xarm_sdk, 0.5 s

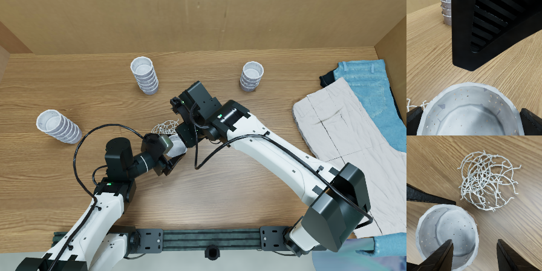R 309 75 169, 18 45 -87, 65 -72 -24, 35. L 278 111 131, 54 -74 -39, -80 -60 2, 77. Camera 75 32 801, 33 -2 -94, -2 -100 1
right.set_servo_cartesian([308.6, 75.2, 169.2, -164.5, -24.9, 35.2])
right.set_gripper_position(324)
left.set_servo_cartesian([278.0, 110.6, 131.1, 177.3, -67.1, -51.0])
left.set_gripper_position(713)

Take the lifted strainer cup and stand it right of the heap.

right.set_servo_cartesian([304.6, 82.7, 132.1, -164.7, -23.8, 34.3])
right.set_gripper_position(325)
left.set_servo_cartesian([277.7, 110.5, 131.1, 177.3, -67.1, -51.0])
left.set_gripper_position(556)
